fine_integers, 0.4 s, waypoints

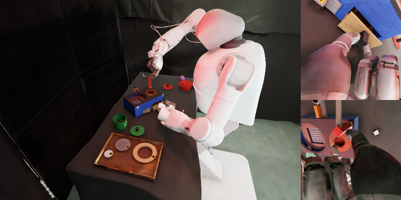R 494 -126 200, 48 12 -87, 19 -98 -3, 33, tips -46 -74 198, -44 -115 198, -24 -78 95, -3 -79 90, 15 -86 80. L 387 9 31, 81 -56 -17, -57 -82 0, 13, tips -44 83 193, -43 106 192, -26 77 97, -6 78 92, 12 85 81. Camera 159 968 784, 24 -78 -58, -95 -30 0
49376,-12647,20035,-29516,-2759,-7693,3295,-4615,-7380,19831,-4361,-11516,19807,-2434,-7783,9540,-278,-7901,9018,1468,-8613,8012,38653,941,3139,20570,-6389,17245,1341,-4370,8287,19267,-4338,10578,19242,-2637,7731,9743,-555,7846,9176,1245,8510,8115

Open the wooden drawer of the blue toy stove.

49384,-12625,20045,-29494,-2762,-7703,3531,-4610,-7390,19828,-4346,-11473,19795,-2434,-7783,9540,-284,-7912,9006,1467,-8613,8012,36895,2177,3140,20543,-6370,17248,0,-4357,8296,19262,-4332,10565,19236,-2639,7734,9739,-559,7851,9169,1245,8511,8115
